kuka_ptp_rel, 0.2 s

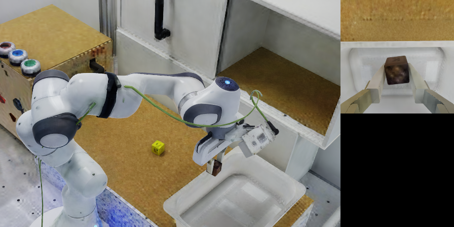R joints -3 -26 -35 -132 -16 110 -74, 318 -308 157, 1 0 -100, 100 -1 1, 38. Camera -619 -909 1284, 58 50 -64, 69 -72 6

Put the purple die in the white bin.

PTP_REL {A1 0.35, A2 3.66, A3 -3.48, A4 2.25, A5 1.26, A6 1.61, A7 -3.44}
GRIP(0.0)
